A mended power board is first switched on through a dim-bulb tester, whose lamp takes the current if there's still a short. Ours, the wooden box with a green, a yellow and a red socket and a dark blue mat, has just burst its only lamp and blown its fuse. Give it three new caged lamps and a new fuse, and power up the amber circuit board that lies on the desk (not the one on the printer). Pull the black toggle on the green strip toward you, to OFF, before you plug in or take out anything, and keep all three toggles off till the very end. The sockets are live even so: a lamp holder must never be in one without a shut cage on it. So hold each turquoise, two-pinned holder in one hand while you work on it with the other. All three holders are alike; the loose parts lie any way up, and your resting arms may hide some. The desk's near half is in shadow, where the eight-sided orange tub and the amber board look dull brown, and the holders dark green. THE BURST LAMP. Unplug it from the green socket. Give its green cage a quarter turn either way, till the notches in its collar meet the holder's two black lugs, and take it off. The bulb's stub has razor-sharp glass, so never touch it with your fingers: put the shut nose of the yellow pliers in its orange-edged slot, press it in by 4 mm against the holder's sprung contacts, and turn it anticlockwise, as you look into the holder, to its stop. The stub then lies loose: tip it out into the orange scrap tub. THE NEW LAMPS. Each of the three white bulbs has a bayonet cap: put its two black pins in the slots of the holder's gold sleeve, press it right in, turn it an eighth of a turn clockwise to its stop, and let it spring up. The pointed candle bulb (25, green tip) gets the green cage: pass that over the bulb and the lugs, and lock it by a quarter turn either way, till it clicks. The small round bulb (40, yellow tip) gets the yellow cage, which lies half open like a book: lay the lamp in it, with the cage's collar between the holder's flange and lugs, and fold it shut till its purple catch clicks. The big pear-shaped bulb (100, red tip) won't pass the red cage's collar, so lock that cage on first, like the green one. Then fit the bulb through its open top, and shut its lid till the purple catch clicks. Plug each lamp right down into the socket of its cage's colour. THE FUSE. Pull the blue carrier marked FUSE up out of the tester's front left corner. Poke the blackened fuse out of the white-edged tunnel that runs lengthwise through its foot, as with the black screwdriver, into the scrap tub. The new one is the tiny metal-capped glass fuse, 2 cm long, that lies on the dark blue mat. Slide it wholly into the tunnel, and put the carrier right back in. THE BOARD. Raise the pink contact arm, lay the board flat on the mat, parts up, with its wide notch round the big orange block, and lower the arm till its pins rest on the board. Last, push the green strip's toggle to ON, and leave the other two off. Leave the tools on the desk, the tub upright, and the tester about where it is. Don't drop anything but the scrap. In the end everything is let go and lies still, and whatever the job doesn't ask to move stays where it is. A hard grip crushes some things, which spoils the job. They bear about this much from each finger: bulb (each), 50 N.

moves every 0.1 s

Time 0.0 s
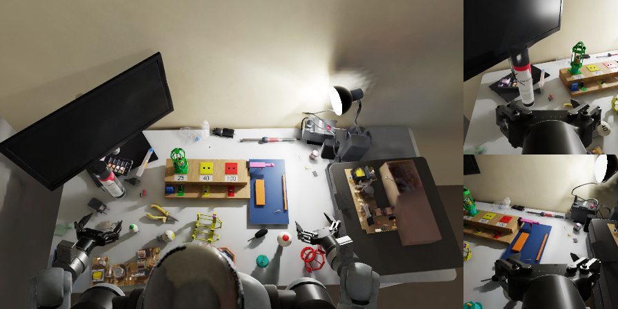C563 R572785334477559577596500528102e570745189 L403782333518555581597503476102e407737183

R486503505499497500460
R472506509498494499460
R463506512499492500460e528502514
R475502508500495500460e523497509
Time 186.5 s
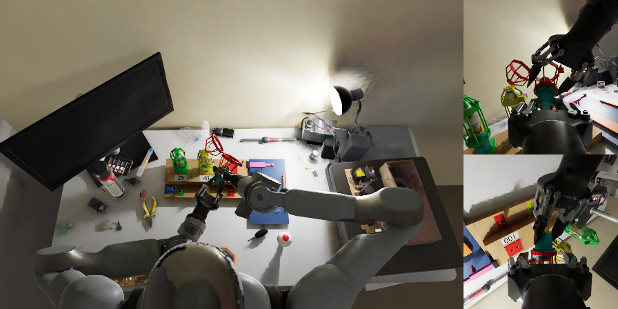C563 R497788376457569559420441510071e612709311 L497789372542513590587522456034e378755284

R499503497 L501497500
R499502498 L500498500
hold
hold
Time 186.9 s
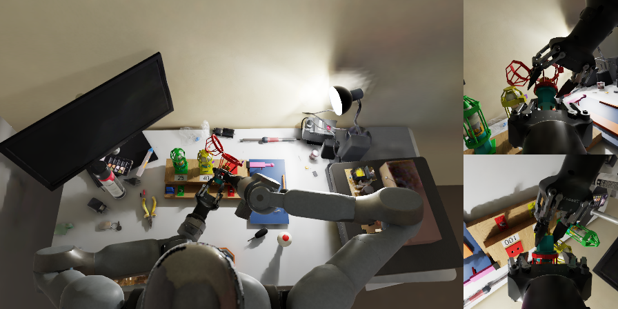C563 R496789375457569558420441510071e613709311 L497789372542513590587522456034e378755284

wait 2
R507489491
R514478483
R519472478500500499505
R519471478500500499505
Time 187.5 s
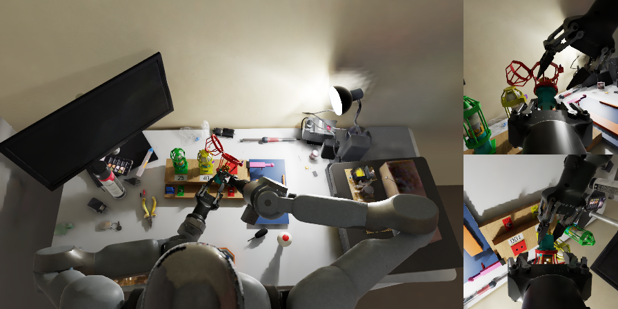C563 R502782368457570557419442510073e618705305 L497789372542513590587521456034e378755284

R523483477496501497500
R527497477493502495500
R528503479492502494500e512498478
R528506479492502494500e511500480
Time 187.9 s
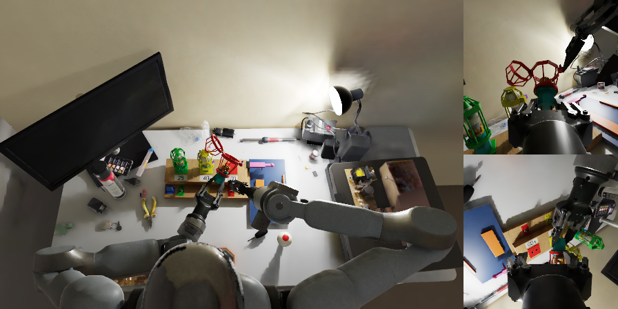C563 R512782358464579550415450518075e623702296 L497789372542513590587521456034e378755284

R528507480491503494500
R528509479491502493500
R517503490495501496500
R518504488495502496500
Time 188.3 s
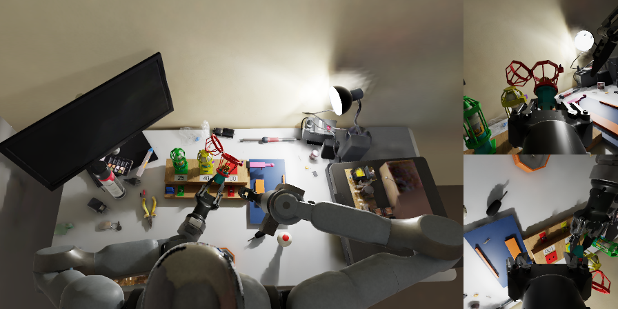C563 R520785351470586542413458524075e626701291 L497789372542513590587521456034e378755284

R525508483492502494500
R529510479491502493500
R519505489495502496500
R519506487494502496500e504504490
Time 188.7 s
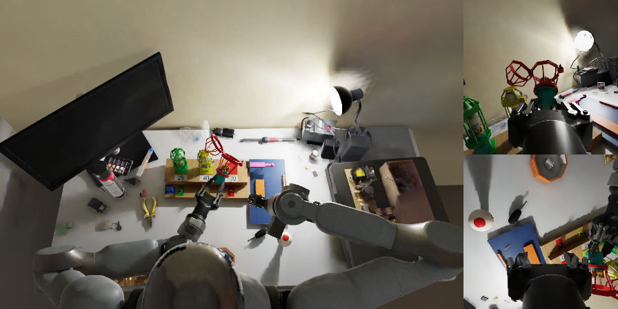C563 R530789343478592532410468531075e627700287 L497789372542513590587521456034e378755284

R524509482492502494500e504504489
R528510480491502493500
R518506488495501495500
R520506489494502495500
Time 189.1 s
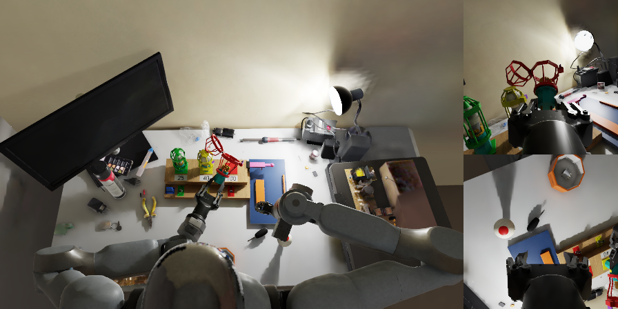C563 R538792335486597522409479535075e628701283 L497789372542513590587521456034e378755284

R526509482492502494500
R529510482492503494500
R520507488494502495500
R516505490495502496500
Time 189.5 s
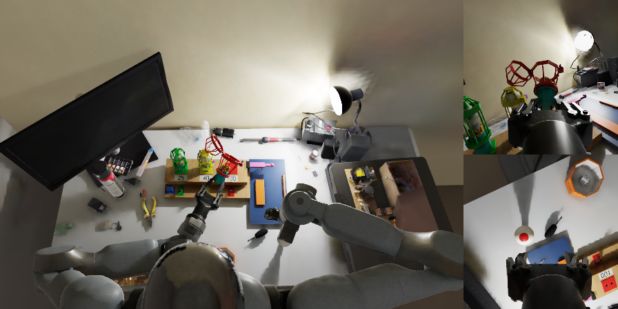C563 R547795329494599512408490539075e629700281 L497789372542513590587521456034e378755284

R515505490495502496500
R515505491495502496500
R513504493496501497500
R510504494497501498500
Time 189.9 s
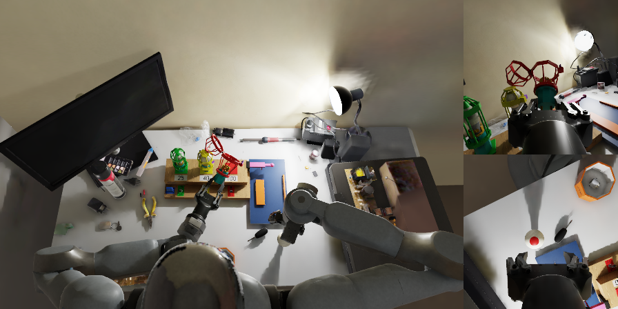C563 R552797325498600506409496540075e629700280 L497789372542513590587521456034e378755284

R509503495
R508503496498501498500
R507502496
R506502497498500499500
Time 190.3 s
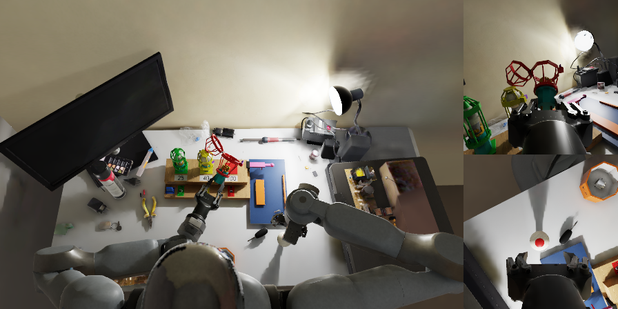C563 R554798323500600503409498541075e630700279 L497789372542513590587521456034e378755284

R506502496498501499500
R507502497499501498500
R505501498
R502501499
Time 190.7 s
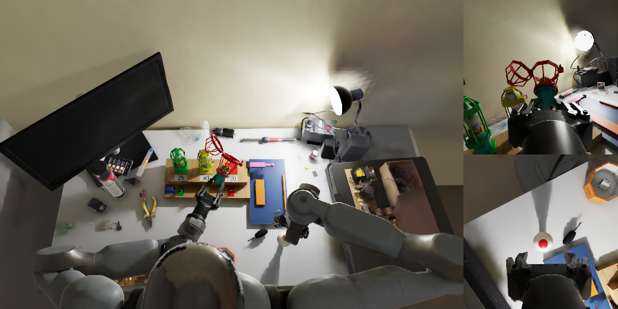C563 R556799322501600502409500541075e630700279 L497789372542513590587521456034e378755284

R501500500
hold
R500512495
R500522492
R499520489
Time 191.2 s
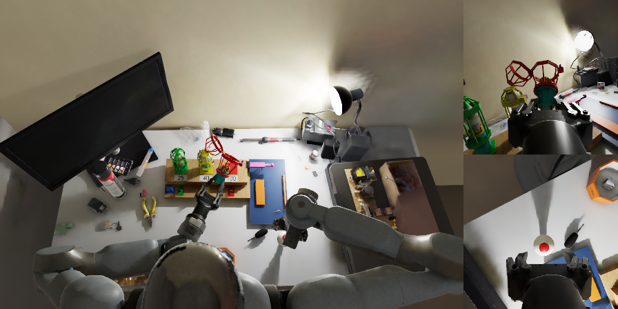C563 R555804320501600502409500541075e630701279 L497789372542513590587521456034e378755284

R500516494
R501516498
R501515498
R501510499
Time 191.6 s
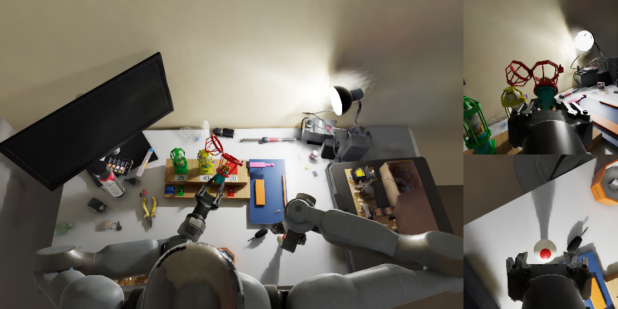C563 R555809319501600502409500541075e629703280 L497789372542513590587521456034e378755284

R501508500
R501508501
R501508501
R501507501
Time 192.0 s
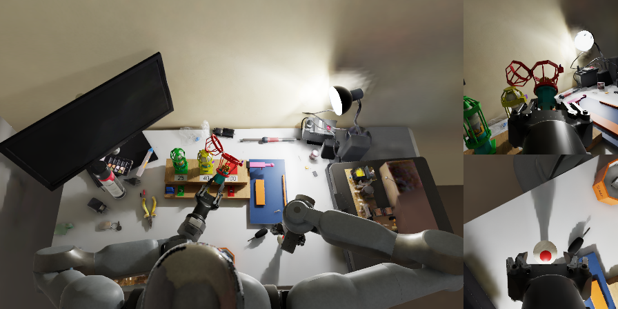C563 R555812319501600502409500541075e629703281 L497789372542513590587521456034e378755284

R501506501
R501507500
R501506501
R501504500500501500460
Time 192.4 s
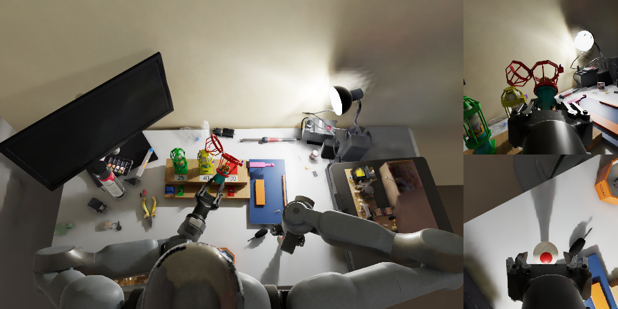C563 R555814319501600502409500541075e629704282 L497789372542513590587521456034e378755284

R501501501500500500460
R501500501500500499460
R501500501500500499460
R501500501500501500460
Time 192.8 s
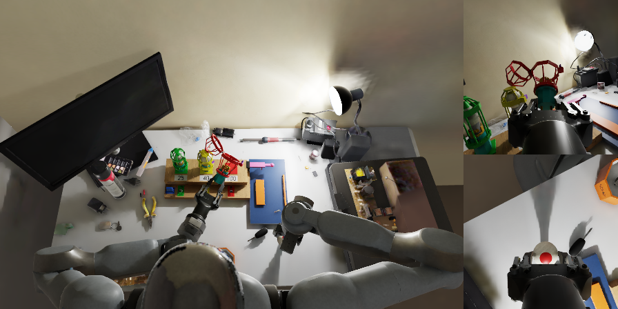C563 R555814319502600502409501541053e628704283 L497789372542513590587521456034e378754284

R501500501500501500460
hold
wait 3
R501486501 L501487500498508499490
R501471501 L502473500496515497490
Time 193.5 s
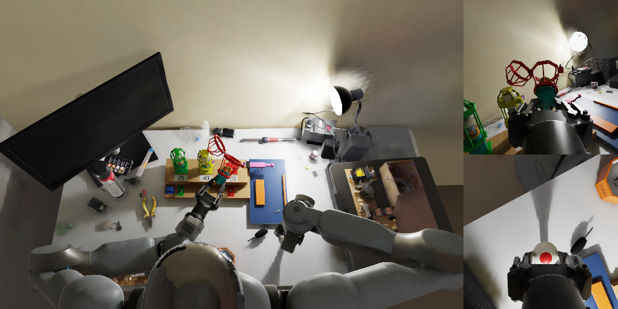C563 R556811318502600500409502542053e629703282 L497787371550515586583519448034e375750285

R496459505501500502490 L499462503497517496490
R493457508500500504490 L503461499497518496490
R488456522498503509490 L502465499496518496490
R483456533496505513490 L501466501496517496490e482473494
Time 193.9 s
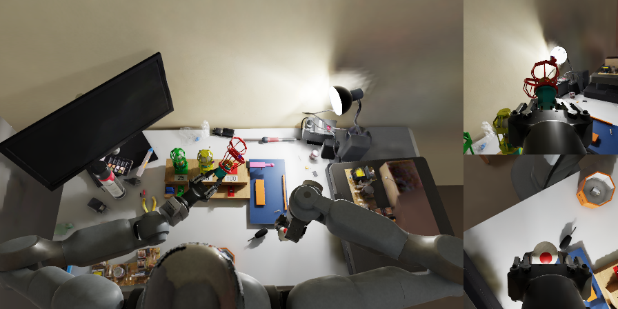C563 R552795322493600496411495545053e630699278 L498773371571517568568511427034e364735285

R486462538497506511490 L500473502497514497490e489482494
R488469534497506510490 L499481502498511498490
R488473529497505510490 L499487502498511498490
R494483521499503506490 L498492504499507499490
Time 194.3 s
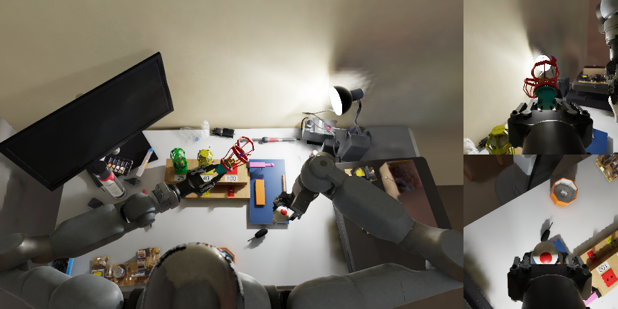C563 R548783334478597492416486552053e629698281 L499765370583516554554506416034e360729284

R492482519498503506490 L497494505498506499490
R488477520496504509490 L499495501497509498490
R488473528497505510490 L497492504498510498490
R493482519498503506490 L497496506498506499490
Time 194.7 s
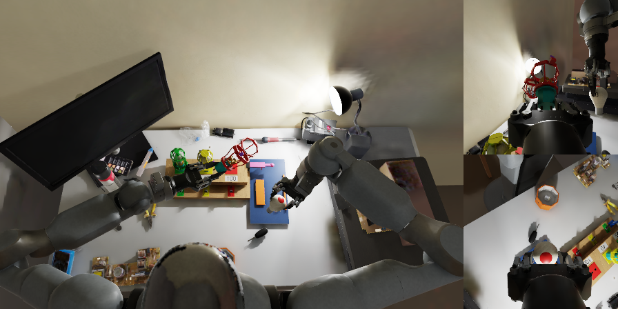C563 R544775341467594488421479558053e628697284 L499762370589515542543502410034e360727286

R492482519498503506490 L498498505498506499490
R488477521496504508490 L500499501497509498490
R488473527497505510490 L499497504497510497490
R492482519498503506490e496490510 L499498505498506498490
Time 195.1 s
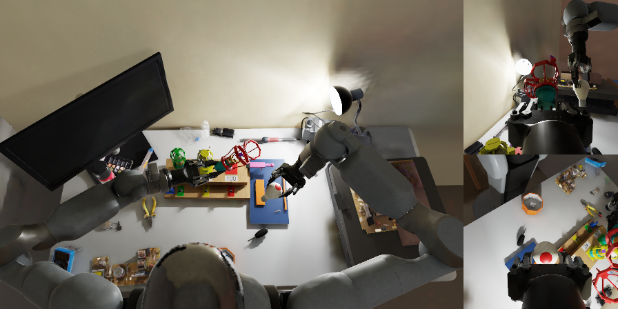C563 R540767349456589486427474563053e626696289 L499761370594514530531497405034e361727289

R493482518498503506490e495489510 L499501505498506499490
R488477521496503509490 L501502501497510498490
R488474526496505510490 L500503504497511498490e512511514
R493484518498503506490 L498503506498506499490e509510508
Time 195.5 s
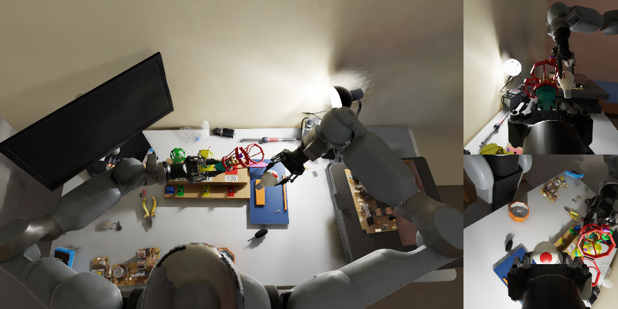C563 R536758357446582484433470568053e624693294 L500761369598513516517494402034e365729294

R492482518498503506490 L499504505498506498490
R488477521496504509490 L501505500497509498490
R487473526496505510490e491490515 L501505503497510497490
R493483518498503506490e494489510 L499504505498506498490
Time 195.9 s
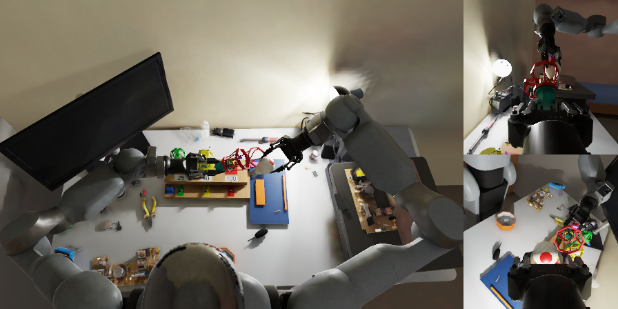C563 R532750364436575483441466573053e622692299 L500762369599510503504491401034e369732299

R492484518498503505490 L499506505497507499490
R487482518497504507490 L500505501497509498490
R487482519497504507490 L501504504497508498490
R487482517498503508490 L501507499497508499490
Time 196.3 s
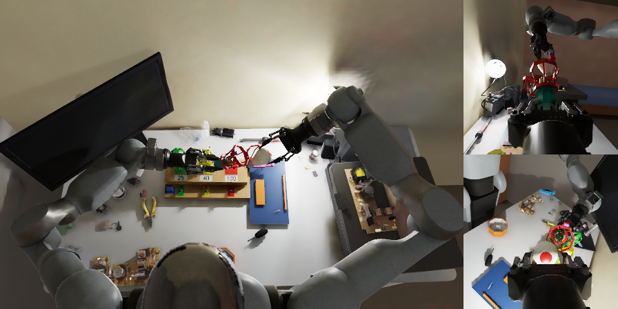C563 R529745370430569482447466577053e619690303 L499762371600507493494488401034e374733304

R490486513500502506490 L503507496498505500490
R489495507501501503490e496490504 L503507495498502501490
R486499504e496489504 L504506492
R484499503 L504505492
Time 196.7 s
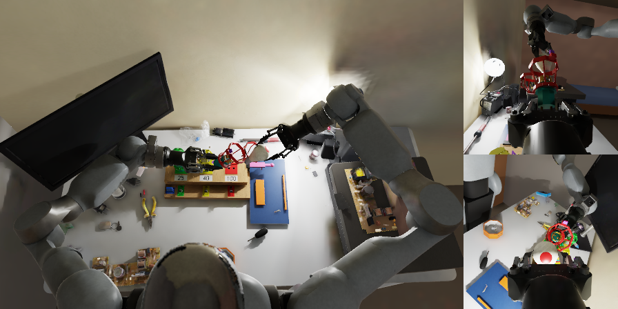C563 R527745372428568482448465578053e618688305 L499762372599507492493487401034e375734305

R484498502 L505504491
R485497502 L505504491
R486498502 L505504491
R486498502 L506503491
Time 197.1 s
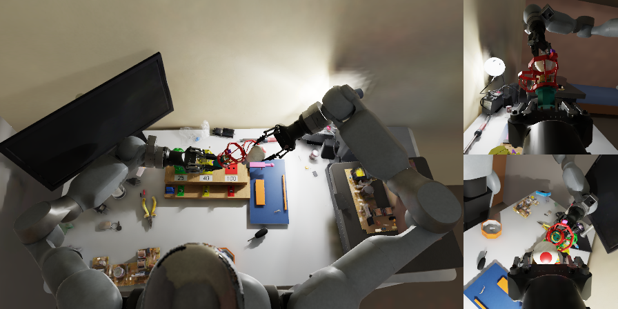C563 R525746372429568483448465578053e617688305 L499763372599508492493487401034e375734305

R485498502501501503490e497492504 L506503491
R485498502501501503490e496491503 L506502491499503499490
R488495500 L506502491499503499490
R490494500 L507501491499503499490
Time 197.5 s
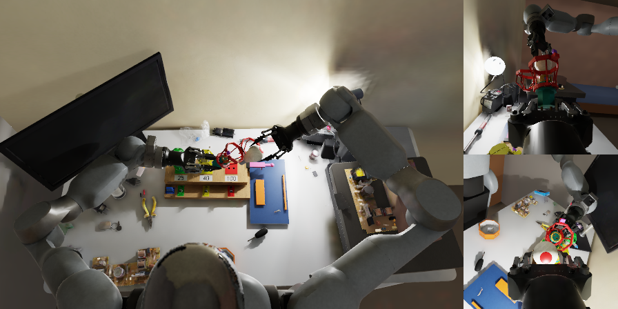C563 R523748373428567483449465579053e617686306 L498763372599508492493487401034e375734305

R491494501 L508500491
R491494501 L508500491
R491494501 L508500491
R491494501 L508501491
R491494501 L508500491
R491494501 L508500491
R488492501500500501490 L508500491
R486491502499500500490 L508500491
R484490503499500499490 L509500490
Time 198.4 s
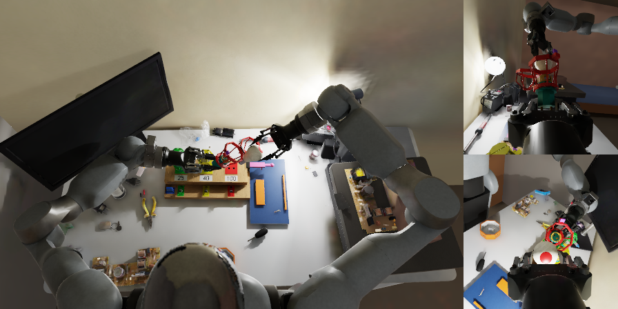C563 R523747373430569483449468579053e616685307 L498764372599508492493487401034e375734305

R483490503499500500490 L509500490
R483489503500500500490 L509499490
R487492502500501498490e492486507 L508499491
R488492502499501498490e491484507 L507499493
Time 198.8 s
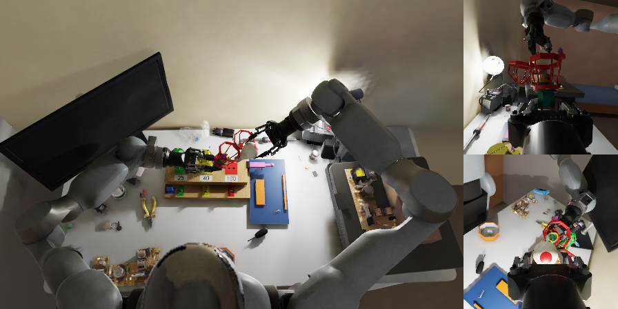C563 R519745374432571482449471581053e613682310 L498764372599508491492487401034e375734305

R487492502499500498490 L507499493
R486493502499500499490 L507499493
R487493502499500499490 L507499493
R488494502499501498490 L507499493
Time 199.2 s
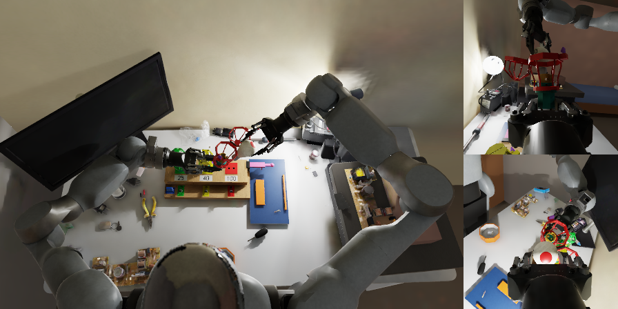C563 R517743375435573481448475582053e610678313 L499764371599508491492487401034e376734306

R487493502499501498490 L507499494
R487492501499500498490e489485507 L507499494
R488493501499500498490e488484507 L506499495
R491498501 L502500497
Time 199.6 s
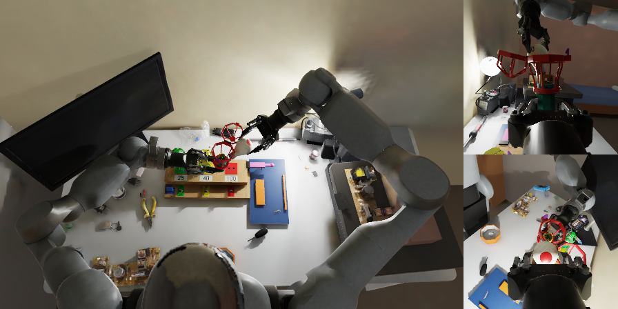C563 R514742376438576481448478583053e607674315 L500763370599507490491487401034e376734306

R490500500 L501501498
R490500501 L501501498
R490498502
R491499502e493492504
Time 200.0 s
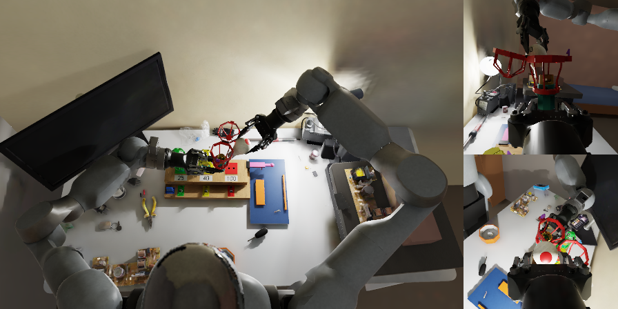C563 R513742377438576481448479583053e606673316 L500763370599507490491486401034e376734306

R491499500e494491502
R491500499
R490501498
R490502497
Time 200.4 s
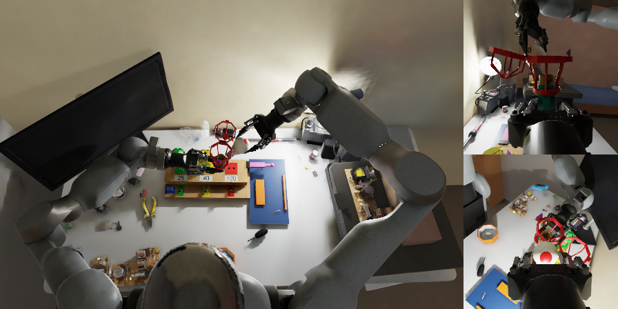C563 R512743377438576481449478583053e605672316 L500764370599507490491486401034e376734306

R491501497
R492500496
R493499496
R493499497
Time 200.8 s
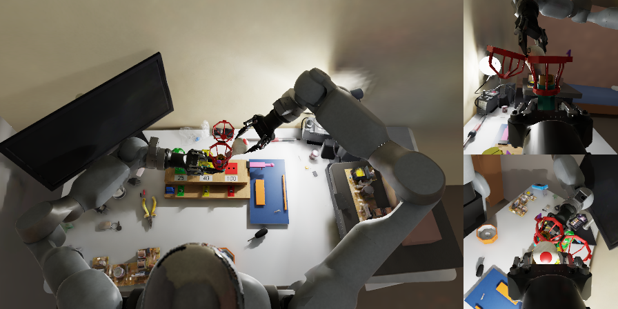C563 R511743377438576482449478583053e605672316 L500764370599507489490486401034e376734306

R493499497
R493499497
R493498497
R493498497
R494500494503502504490
R495501492506505506490
R496501489506507508490
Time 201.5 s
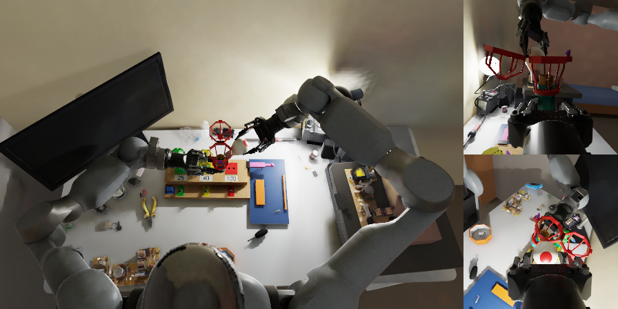C563 R511744377433574490455471584053e609673312 L500764369599507489490486401034e376734306

R497500487506507507490
R495503489504503505490
R493505491
R491506493
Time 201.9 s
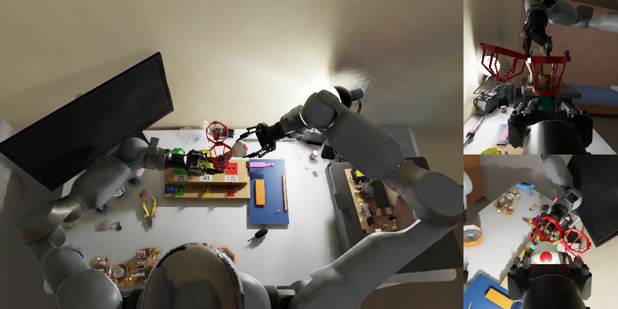C563 R511746375430571497461465585053e615675306 L500764369599507489490486401034e376734306

R490507493
R491505493494504500490 L500498502
R492503492488509500490 L500498502
R492501492486510500490 L501496502
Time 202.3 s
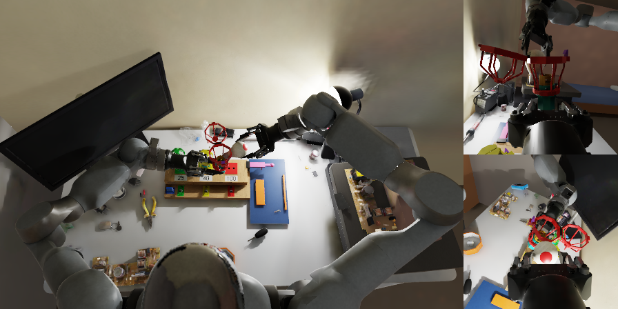C563 R510747376429571498471473592053e614675306 L500765369599508489490486402034e376734306

R493500492486510500490 L501496502
R493500492486510499490e499505503 L501496503
R493500492486510499490e500506502 L501496503
R493500491486510500490 L501496503
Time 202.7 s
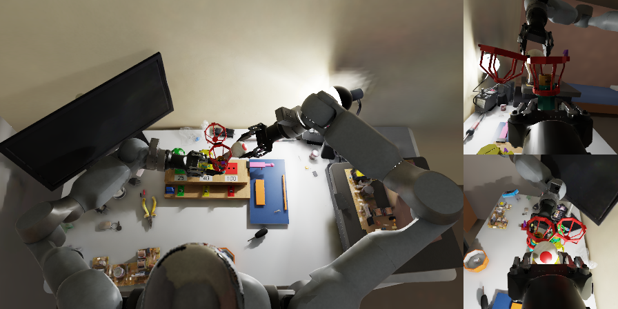C563 R510747376430572497488492599053e614676307 L500765368599508488490485402034e376734306

R494500491486510501490 L501495503
R494500491486510501490 L501495504
R494500491486510500490 L501495504
R494501491486510500490 L501496504
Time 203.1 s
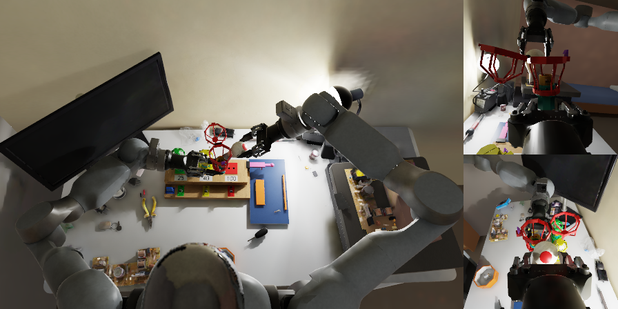C563 R510747376430571497506511599053e614676307 L500765368599508488489486402034e376734306

R494501491486510500490 L501496504
R494501491486510500490 L501495504
R493500491486510500490 L501495504
R496497491493503500490 L501496504
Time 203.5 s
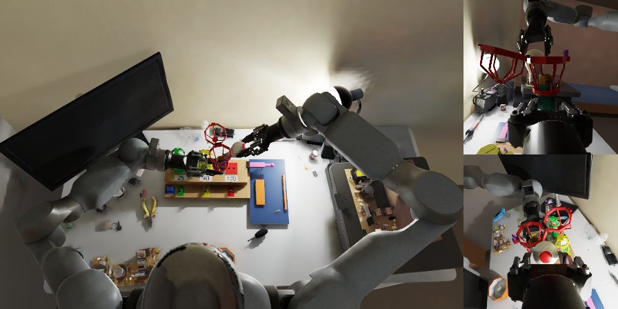C563 R510747376430571496522527594053e614676307 L500765368599508488489485402034e376734306

R498493492500496501490 L501496504
R500490493503494501490e497486498 L501496504
R500489494503495502490e497485497 L500497504
R499492495502496501490 L499498505
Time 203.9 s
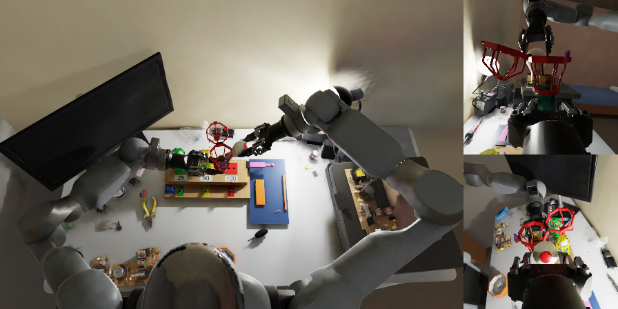C563 R512744375429571495517523596053e614673306 L501763369599507488489486402034e376734306

R497496495 L498500503
R496498495 L498501503
R496498495 L498501502
R496498495 L499501502
R496498495
R496498495 L499501502
R496498495 L499501502
R497497495 L499501502
R498497495 L499500502
R498497495
R497497495
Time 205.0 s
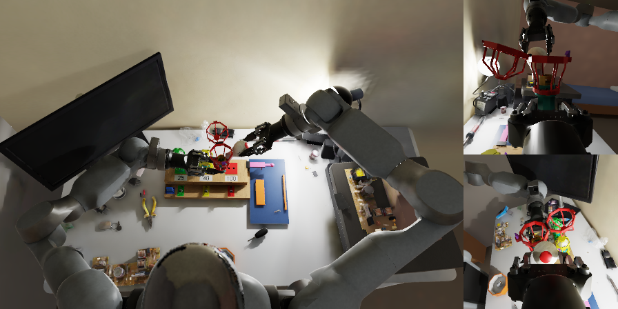C563 R512744375430571495517523596053e614672306 L501763369599507489490486402034e376734306

R497498495
R497498495
R497498495
R497498495
R497498495
R497498495
R497497499 L501500498
R497496503500500501490 L504500495500501500490
R499494503 L503500495
R502492502 L502501496
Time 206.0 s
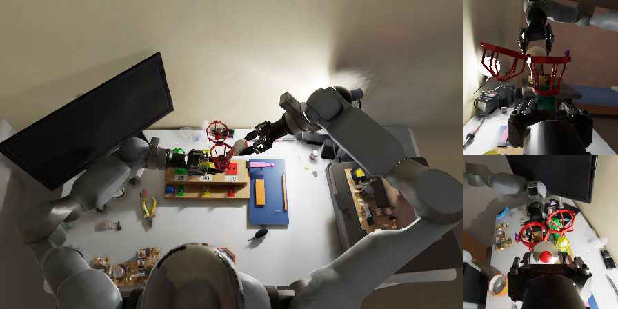C563 R512743376429571495516523596053e613671306 L501763369599507489490486401034e376734306

R506488503 L502501496
R510486503e499488495 L501501496
R512485504e500487493 L501501496
R514487503 L501501496
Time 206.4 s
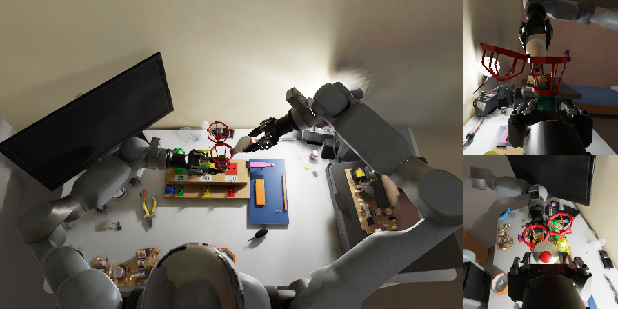C563 R516738376429570494515524596053e613668304 L501763369599507489490486401034e376734306

R516485504 L501500496
R516484504 L500501497
R514484506 L499502499
R512490503
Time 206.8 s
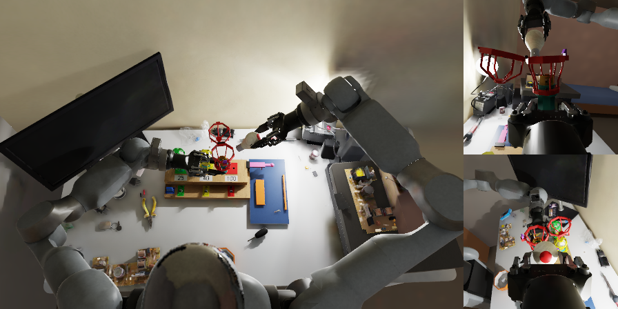C563 R521732377429570494515523596053e614667302 L502763368599507488489486402034e376734306

R511492503
R509494503e498490496
R507495503e497489497
R506496502
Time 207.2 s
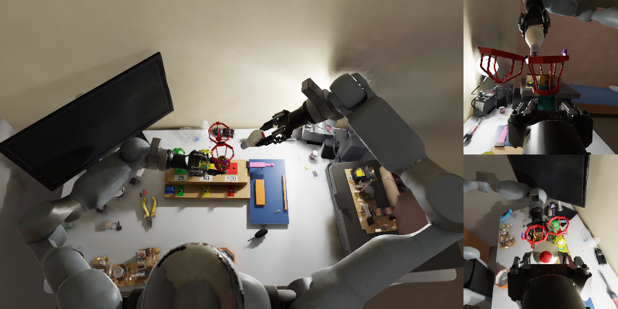C563 R524729377429570495516523596053e614664301 L502763368599507488489486402034e376734306

R506496502
R506496502
R506496502
R504498502
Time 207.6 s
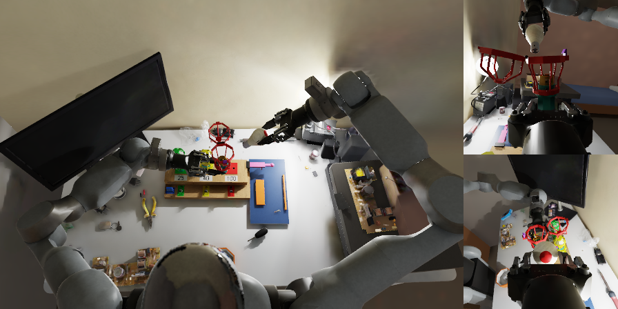C563 R525727377429570494515523596053e614663300 L502763368599507488489486402034e376734306

R503500502e497493499
R502501501e497493499
R502501502
hold
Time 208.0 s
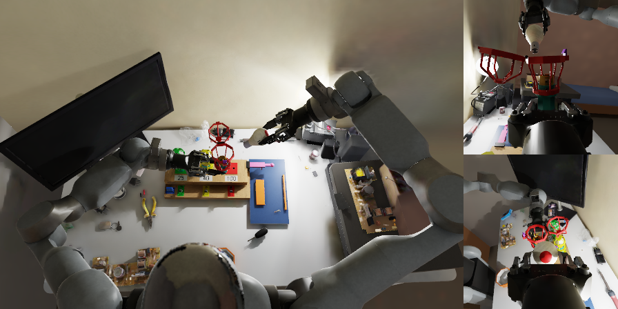C563 R526727378429570495516523596053e614662299 L502763368599507488489486402034e376734306

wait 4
R502501488506495500490 L499503493500503507490
R504503476512490499490 L499505487501506515490
R503502467514487499490 L499501484502508518490
R502501466514487499490 L500500484502508517490
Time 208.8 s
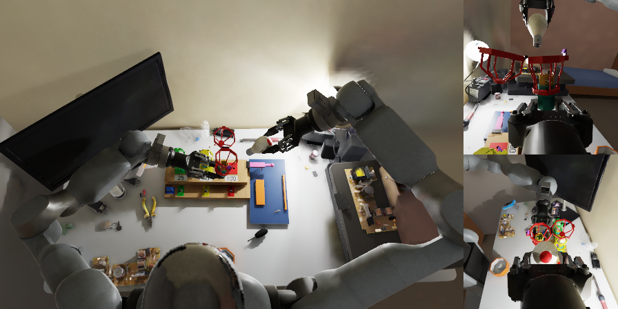C563 R528729371431572497505509599053e618663293 L501766364595524482485485402034e375729308

R502501466514487500490 L500504482502508518490
R503502467514487500490 L499504483502508518490
R501504469513488499490 L500501484502507517490e505486512
R498505472511490500490e514521479 L501502485502506515490e506488512
